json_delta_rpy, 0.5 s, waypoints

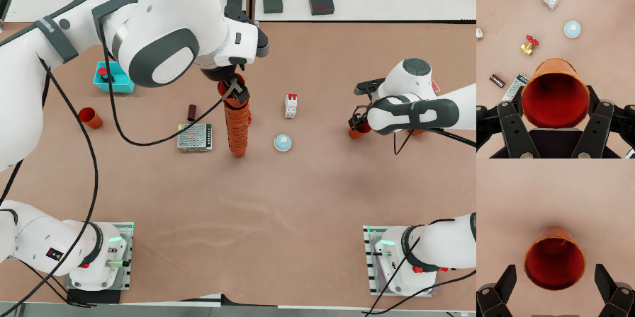R 428 -428 80, 0 0 -100, 22 -97 0, 88. L 346 53 461, 14 -20 -97, -80 -60 1, 67. Camera -39 29 1061, 32 2 -95, 1 -100 -1

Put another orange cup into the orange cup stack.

{"right": {"position": {"x": 6.2, "y": 1.5, "z": -18.8}, "rotation": {"roll": 0.1, "pitch": 0.0, "yaw": -0.4}, "grip": 1.00}, "left": {"position": {"x": -0.9, "y": 0.1, "z": -15.6}, "rotation": {"roll": 1.8, "pitch": 1.1, "yaw": 0.0}, "grip": 0.31}}
